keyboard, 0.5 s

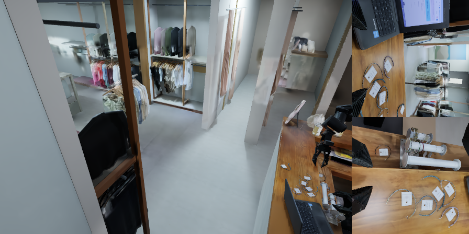R 1086 1097 1122, -23 87 -45, -89 1 46, 35. L 972 1096 831, -79 27 55, 56 -1 83, 95. Camera 1361, 0 51 86, 100 0 0

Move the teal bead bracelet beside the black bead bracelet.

R> a116 r5 w45 e3 x6
